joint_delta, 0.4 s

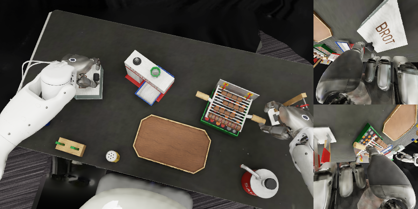R joints 101 -58 -36 85 -73 5 -6, 539 -254 138, 4 34 -94, -99 11 0, 41, tips -45 -76 201, -41 -125 201, -17 -80 100, 3 -81 93, 21 -87 83. L joints 29 -56 52 86 -107 25 -20, 506 356 98, 6 -16 -99, 94 34 0, 45, tips -39 76 200, -37 131 200, -12 80 100, 7 81 93, 26 87 83. Camera 251 30 972, 25 9 -96, 33 -95 0

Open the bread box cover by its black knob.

R500500500500500500500503t500500500i500501500 L496507493490488484511457t505510497i504489497
